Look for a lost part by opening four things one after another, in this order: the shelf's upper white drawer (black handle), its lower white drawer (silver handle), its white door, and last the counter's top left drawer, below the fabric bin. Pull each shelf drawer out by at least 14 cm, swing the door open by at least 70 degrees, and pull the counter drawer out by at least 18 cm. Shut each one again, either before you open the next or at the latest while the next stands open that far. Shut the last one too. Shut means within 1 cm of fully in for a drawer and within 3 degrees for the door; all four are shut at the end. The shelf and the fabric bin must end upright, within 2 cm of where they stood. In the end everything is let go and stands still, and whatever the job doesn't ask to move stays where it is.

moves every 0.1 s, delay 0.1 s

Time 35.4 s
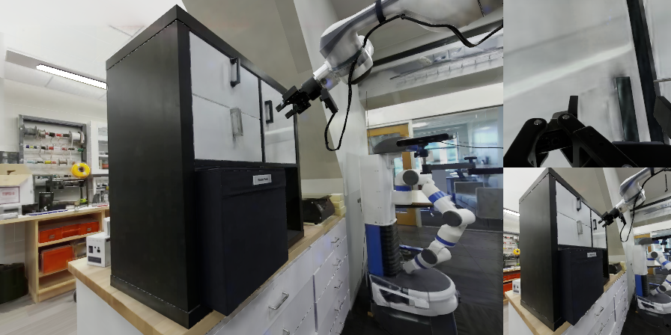C498 R533442454425548544444487418080e639427325

R523544460484495502500
R521547461484496502500
R514539466488497502500
R511540468489497501500
R509543469489497502500
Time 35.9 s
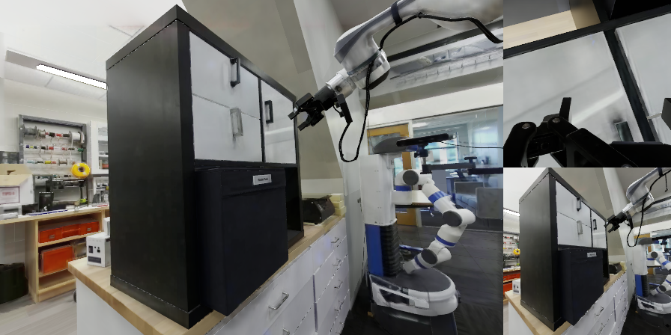C498 R542455447423554533446470421087e646426321

R510548470488498502500
R508540474490498501500
R508542474491499501500
R506543474491499502500
R506548474490499502500
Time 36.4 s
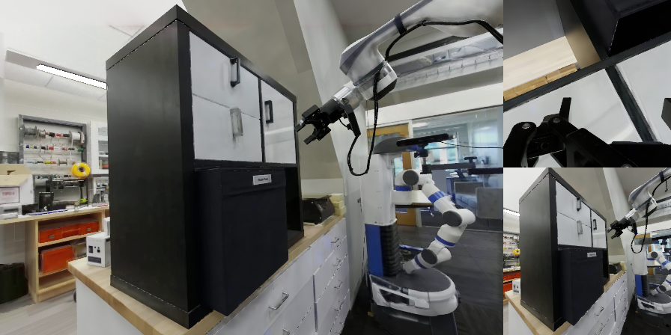C498 R546469443422557526446459427087e648425320

R505541476492499502500
R504542477492499501500
R503544478491500502500
R502550478490500502500
R501543481493500501500
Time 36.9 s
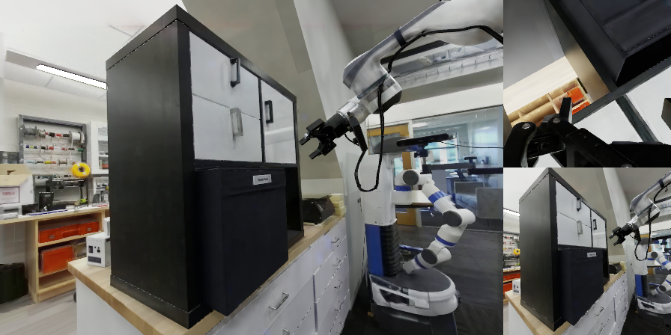C498 R549483439421558520446449433087e648425320

R500546483493500501500
R498548484492501501500
R498553484491501501500
R498546486493501501500
R497547486493501501500
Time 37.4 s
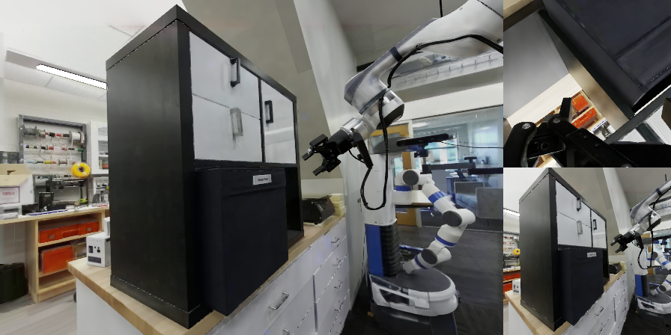C498 R551498437420557517445441441087e646426322

R497549486493502501500
R497554486492502501500
R497546486494501500500
R497548487494501501500
R496549487493502501500
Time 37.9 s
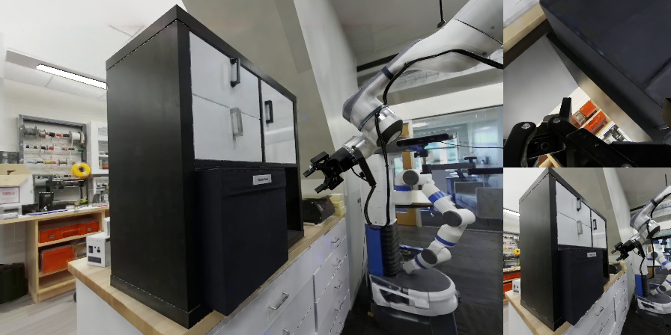C498 R551511436419557515444435449087e642427326

R497554487492503502500
R498546488493502501500
R498548488493502501500
R497549489493503501500
R497554489493503502500
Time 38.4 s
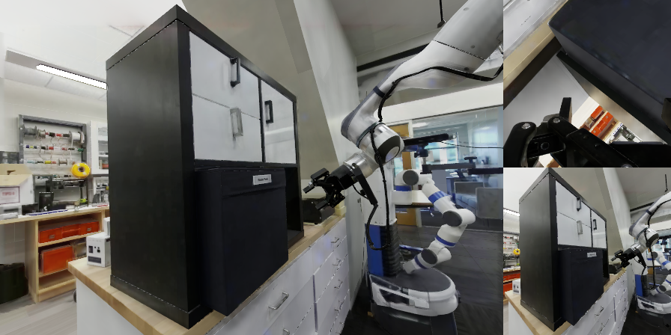C498 R550527435418555514445428459087e635430331

R497547488494502501500
R497549488494503501500
R496550489493504501500
R494554489492504502500
R494546488493503501500
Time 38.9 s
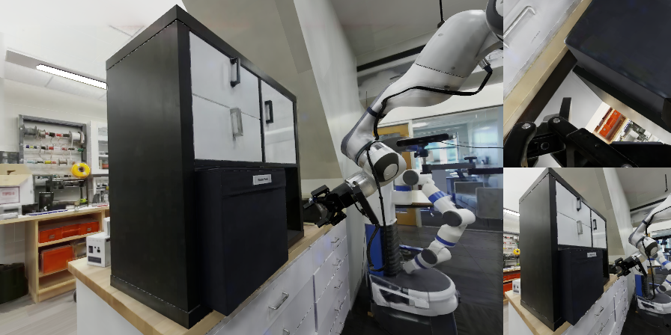C498 R549542435416552515446422469087e628434337

R494549490493503501500
R492550491493504502500
R491553493493505503500
R492546493494503501500
R491549493494504501500
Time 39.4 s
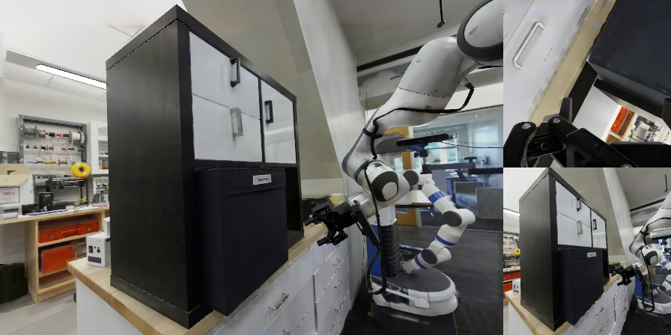C498 R549557435415549516448417480087e621440344

R490550494493505502500
R489554493492506503500
R491547492494504502500
R490549493494504503500
R489550494493505503500
